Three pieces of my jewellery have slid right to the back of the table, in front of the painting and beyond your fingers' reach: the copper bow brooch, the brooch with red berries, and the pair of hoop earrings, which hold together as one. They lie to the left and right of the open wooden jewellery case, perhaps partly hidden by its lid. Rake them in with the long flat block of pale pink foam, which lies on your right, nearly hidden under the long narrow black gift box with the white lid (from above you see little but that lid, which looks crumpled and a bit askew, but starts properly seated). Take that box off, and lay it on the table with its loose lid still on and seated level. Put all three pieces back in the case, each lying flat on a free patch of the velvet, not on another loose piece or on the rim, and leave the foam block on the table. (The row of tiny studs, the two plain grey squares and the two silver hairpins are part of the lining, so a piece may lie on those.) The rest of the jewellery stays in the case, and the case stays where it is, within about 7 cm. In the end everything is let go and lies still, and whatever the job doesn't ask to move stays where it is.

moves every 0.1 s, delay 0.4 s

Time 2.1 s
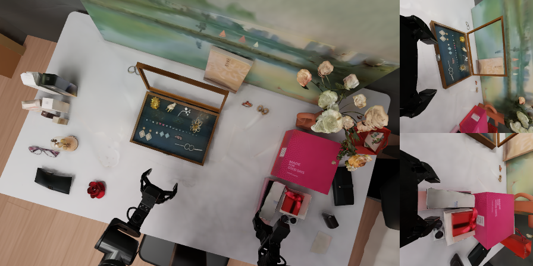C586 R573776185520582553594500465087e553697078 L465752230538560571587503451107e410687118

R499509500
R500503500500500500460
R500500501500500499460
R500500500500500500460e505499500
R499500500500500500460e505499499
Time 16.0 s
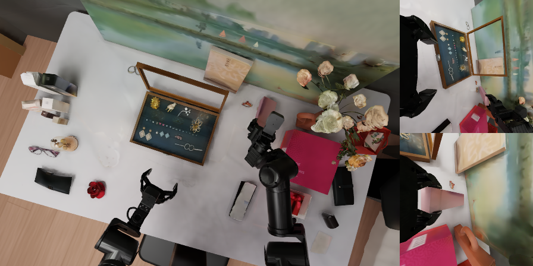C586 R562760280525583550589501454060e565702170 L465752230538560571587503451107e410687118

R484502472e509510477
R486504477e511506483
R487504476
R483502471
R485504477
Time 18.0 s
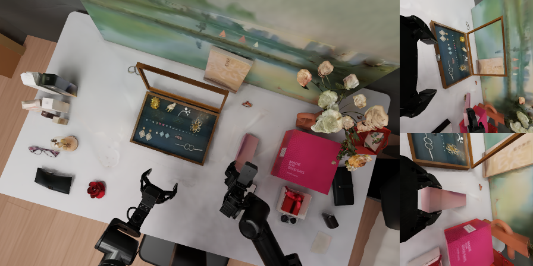C586 R540762232526583550589499454059e572713135 L465752230538560571587503451107e410687118

R486503477e489502478
R486502475e486502476
R486503478
R493491491502500500490
R498480498505499498490
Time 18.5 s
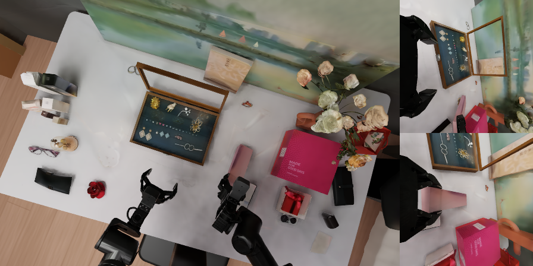C586 R535762222526583550589499454059e571713126 L465752230538560571587503451107e410687118

R498476501506499497490
R498477501506500497490e489501489
R497487500504500499490e488501490
R498497499
hold
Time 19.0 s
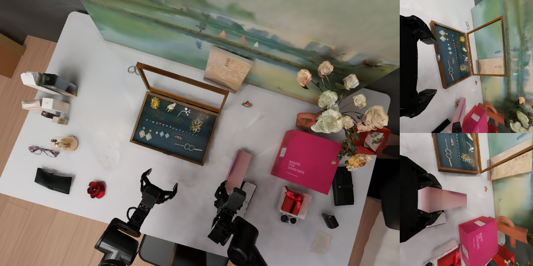C586 R532757216528580553589500454059e568713119 L465752230538560571587503451107e410687118

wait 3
R504500514499498501490
R509500528498496501490
R511497526
R510497526500498500490e497502519
R510500531499496501490e497502524
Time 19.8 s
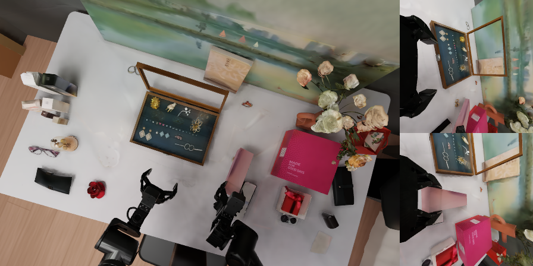C586 R532753217527578556590500456059e566714119 L465752230538560571587503451107e410687118

R514499535499497501490
R514498536499497501490
R513498536499497501490
R514497536499497500490
R514498536499496500490
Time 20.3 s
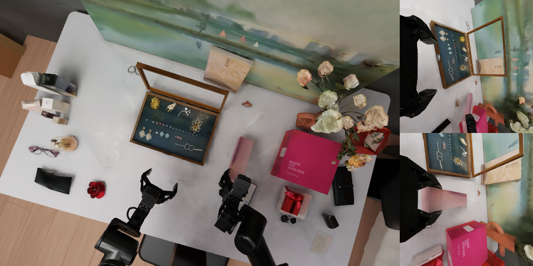C586 R537753232523580556592501462059e566714130 L465752230538560571587503451107e410687118

R514497536499496501490
R514497535499497501490
R513497536499497500490e515484536
R513498536498496500490e517481537
R514498535499496500490
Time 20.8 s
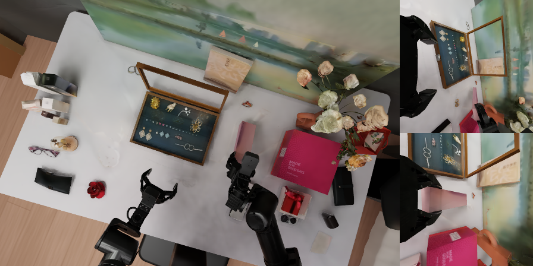C586 R541753248518581555595501468059e569712145 L465752230538560571587503451107e410687118

R513497535499496500490
R512498535498496500490
R513497535499497500490
R513503534498497500490e506472534
R511509533496496500490e502468537
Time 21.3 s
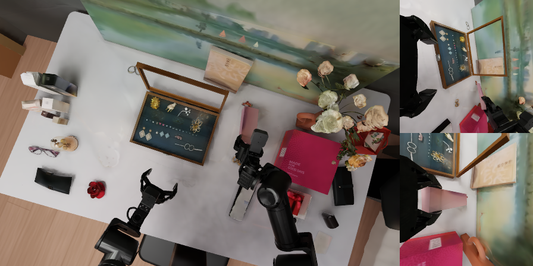C586 R547753266512583554597503474059e574704162 L465752230538560571587503451107e410687118

R510504521498498499490
R506508512498500499490
R502521509496500500490
R500515491497499500490
R497503473e518512479
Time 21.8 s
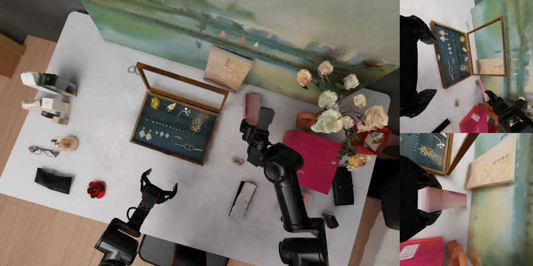C586 R552755283507586551598504480059e575693177 L465752230538560571587503451107e410687118

R498504476e517509482
R497505475499498499490
R496502469
R496504474
R496503473500498500490
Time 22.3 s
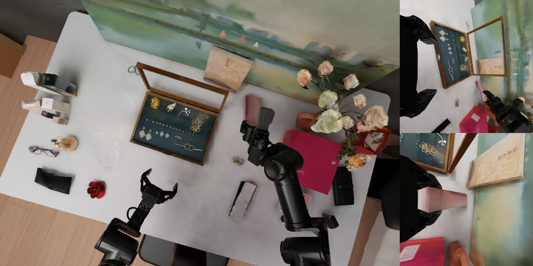C586 R552760278506587548598504481059e577693176 L465752230538560571587503451107e410687118

R495502467
R497504473
R496503474499499501490
R496501468
R497503474500499500490
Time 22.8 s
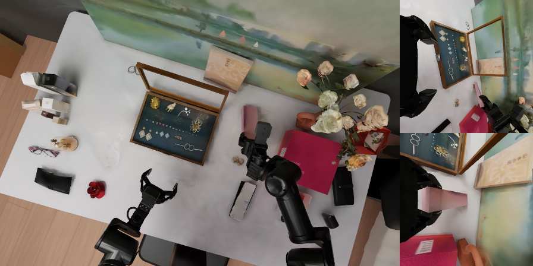C586 R551760264506587548599503484059e582698166 L465752230538560571587503451107e410687118

R496504473
R496502468500498500490
R496503474
R497502474
R496502467499499500490
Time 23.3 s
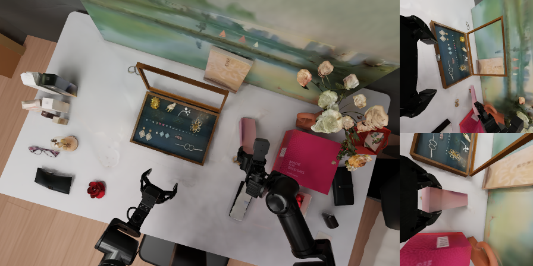C586 R549761252505587548599503485059e586701155 L465752230538560571587503451107e410687118

R496503473
R496503474
R496502468500499500490
R497503473
R497503473
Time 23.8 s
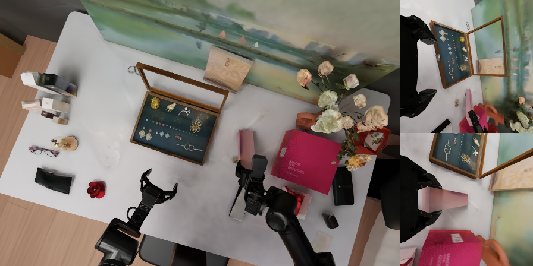C586 R547761238503588548599503488059e590703143 L465752230538560571587503451107e410687118

R496502467500499500490
R496503472
R495503473499498500490e500500478
R495502473e500499476
R496502476
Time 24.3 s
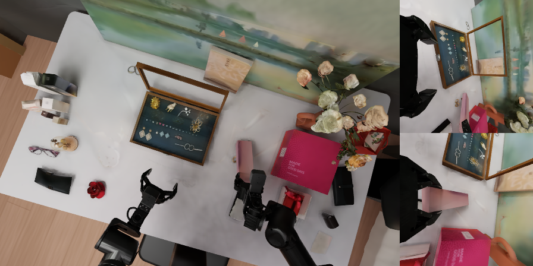C586 R546761223503587549599503489059e594702132 L465752230538560571587503451107e410687118

R499491489503499500490
R502481498506500499490
R502477501507500499490
R501478501507500499490
R501488500504500500490
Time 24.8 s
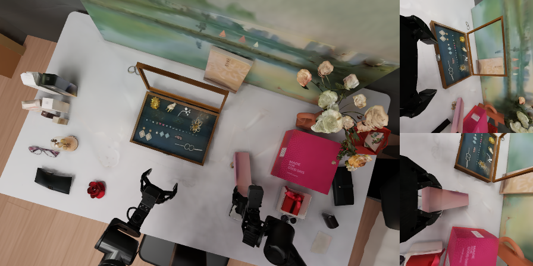C586 R544761213501587549600503491059e595701122 L465752230538560571587503451107e410687118

R500497499
hold
hold
hold
R500499500502494501490 L505499500500507498500
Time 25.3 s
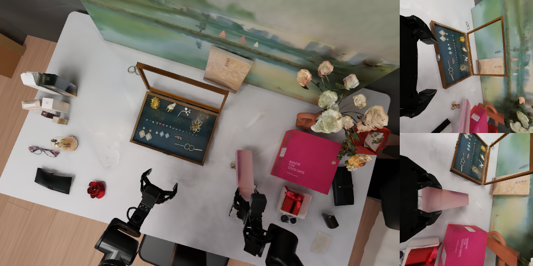C586 R545752213502582557600504491059e598698118 L465752230538560571587503451107e409686119

R499499501504488503490 L510499500501513496500
R500499500506485503490 L509499503502516496500e467498528
R500498500507484504490 L510499502502518496500e466498532
R500499499507483504490 L511499503502519496495
R500500499506484503490 L511499503502518495495
R500500498506484503490 L511498504502518495495
R500500499507483504490 L511499503502518495500
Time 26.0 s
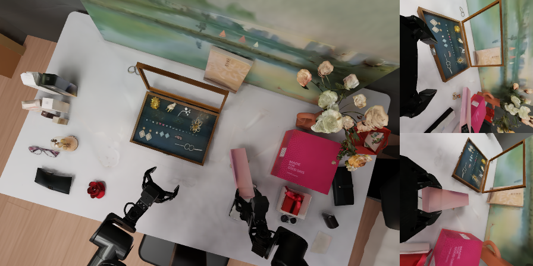C586 R543751214484576563599510513059e605691116 L470751229557555561573498432107e401686127

R502501499506484504490 L511499504502518495500
R502501499506484503490 L512500503502518495500
R501500500507484503490 L513499503502518495500
R500501499506484504490 L513499502502519495500
R501501499506484504490 L513498503502519495495
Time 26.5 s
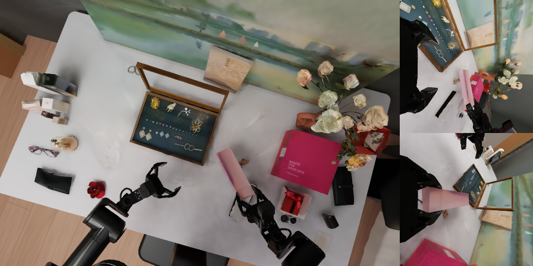C586 R542750213457565562588515545059e611682114 L477750230580547538546494411102e392688142

R501501500507484504490 L513498503502518495495
R501501500507484504490 L513498503502518495495
R500501501506484504490 L513499503501518495500
R500500502507484504490e492514508 L513499504502518495500
R500499502507484504490e490517510 L514498504502519494500
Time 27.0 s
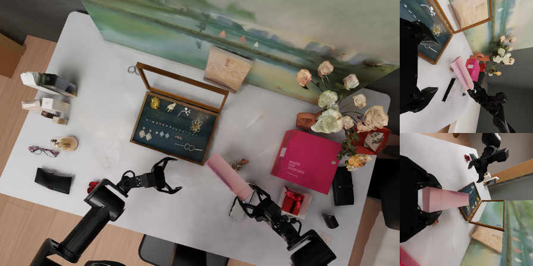C586 R541749213436554554570515569059e613680115 L483749230592538512515494401099e391693156

R501500502506486504490 L515498503502519494500
R501500503506487503490 L516498504502518494500
R501500503503493501490 L522499499501511496494
R501501502 L526499496501505498494
L524499492500504499495
